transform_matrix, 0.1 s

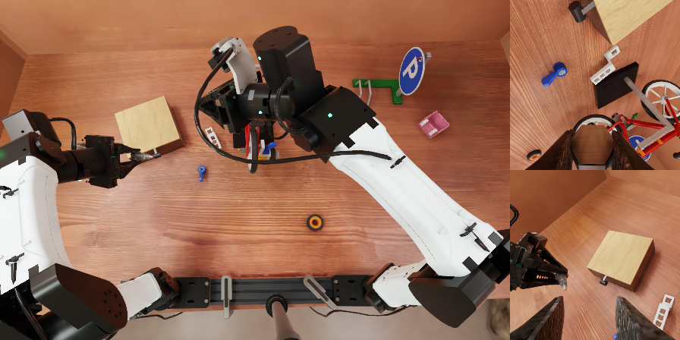R 339 112 344, 32 83 -45, 75 -51 -42, 35. L 296 303 193, 43 -46 -78, 86 -5 50, 26. Camera 60 23 786, 32 2 -95, -1 -100 -2
right matrix: 0.584 0.746 0.320 0.339 0.199 -0.513 0.835 0.112 0.787 -0.424 -0.448 0.344; gripper: 0.035
left matrix: 0.268 0.864 0.427 0.296 0.888 -0.049 -0.458 0.303 -0.375 0.501 -0.780 0.193; gripper: 0.026

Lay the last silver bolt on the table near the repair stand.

right matrix: 0.578 0.759 0.301 0.344 0.205 -0.492 0.846 0.115 0.790 -0.427 -0.440 0.347; gripper: 0.033
left matrix: 0.333 0.762 0.556 0.319 0.780 0.109 -0.617 0.244 -0.531 0.639 -0.557 0.258; gripper: 0.016
